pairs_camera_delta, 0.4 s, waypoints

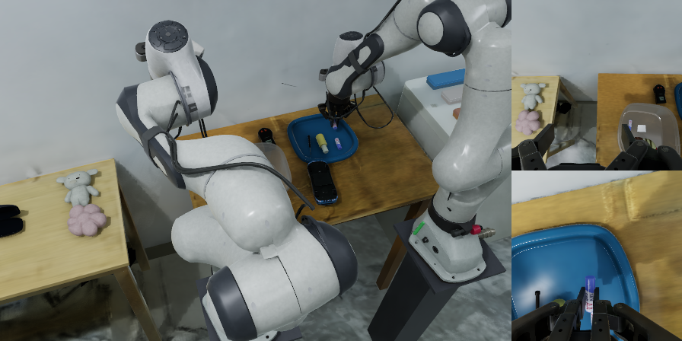R 279 -169 1596, 0 65 76, 99 -9 7, 13. L -208 -164 1118, -15 19 97, 95 -25 19, 87. Camera 1164, 0 -64 -77

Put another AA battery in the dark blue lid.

R: position x=+5 y=+18 z=+10 rotation rx=-0.3 ry=-1.3 rz=-0.8 grip=-13 | L: grip=+1
